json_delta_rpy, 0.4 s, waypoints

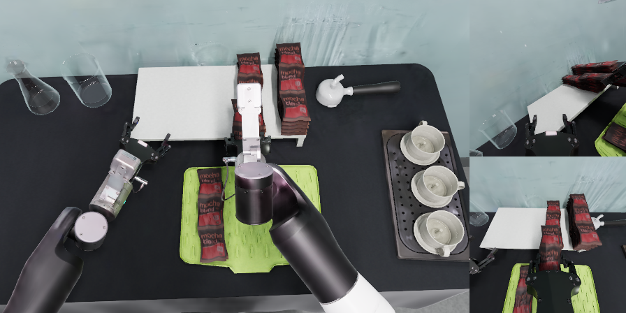R 542 1 137, 74 5 -67, 5 -100 -1, 56. L 571 219 111, 94 -32 -12, -34 -87 -36, 69. Camera 149 1 862, 43 3 -90, 3 -100 -2

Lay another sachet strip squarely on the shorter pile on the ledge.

{"right": {"position": {"x": 115.9, "y": -6.0, "z": 6.9}, "rotation": {"roll": -0.8, "pitch": -0.8, "yaw": -1.0}, "grip": 0.23}}
